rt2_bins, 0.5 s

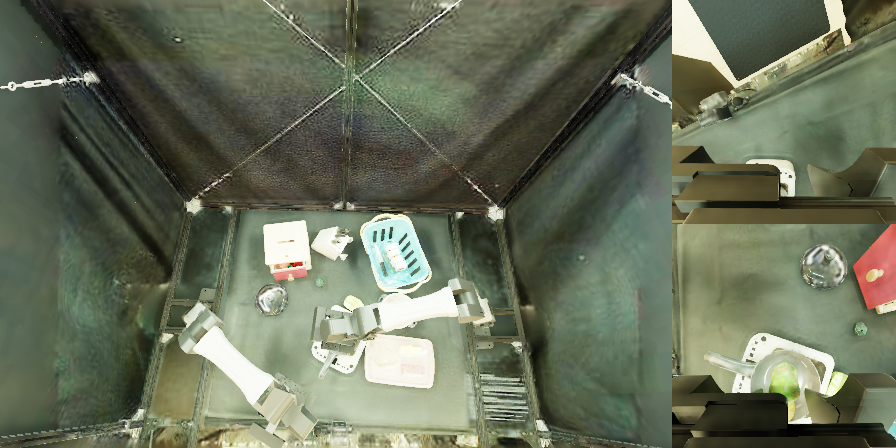R -70 -12 89, 5 40 -92, 99 -11 1, 64. L -218 120 119, -2 -3 -100, 46 89 -3, 74. Camera -238 15 1235, 43 0 -90, 0 -100 0

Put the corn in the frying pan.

0 133 99 160 116 126 128 0 128 128 128 128 128 128 0
